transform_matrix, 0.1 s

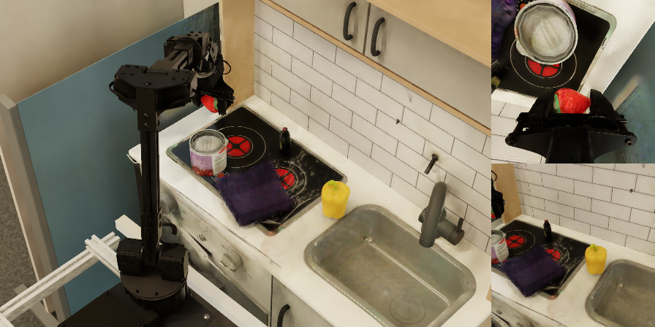R 310 211 157, 25 8 -96, -32 95 0, 40. Camera -429 -626 1103, 50 51 -70, 71 -70 0
matrix: -0.915 -0.316 0.251 0.310 -0.305 0.949 0.083 0.211 -0.265 -0.001 -0.964 0.157; gripper: 0.040

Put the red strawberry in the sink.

matrix: -0.916 -0.315 0.250 0.310 -0.304 0.949 0.083 0.211 -0.263 0.000 -0.965 0.157; gripper: 0.000
